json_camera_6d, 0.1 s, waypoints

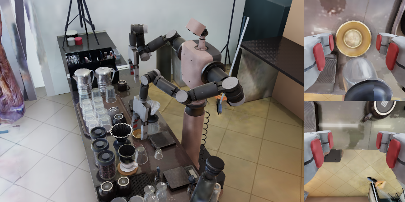R -141 -193 2270, 1 81 59, -34 -56 76, 105. L -87 210 1865, -11 80 59, -51 -55 66, 106. Camera 1266, 0 -83 -56
{"right": {"position": [-0.141, -0.193, 2.270], "rotation": [-0.942, 0.204, -0.268, -0.336, -0.556, 0.760], "gripper": 0.105}, "left": {"position": [-0.087, 0.210, 1.865], "rotation": [-0.850, 0.226, -0.475, -0.514, -0.552, 0.657], "gripper": 0.106}}

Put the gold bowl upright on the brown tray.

{"right": {"position": [-0.141, -0.192, 2.270], "rotation": [-0.942, 0.203, -0.267, -0.336, -0.555, 0.761], "gripper": 0.104}, "left": {"position": [-0.086, 0.224, 1.876], "rotation": [-0.852, 0.208, -0.481, -0.509, -0.549, 0.663], "gripper": 0.106}}
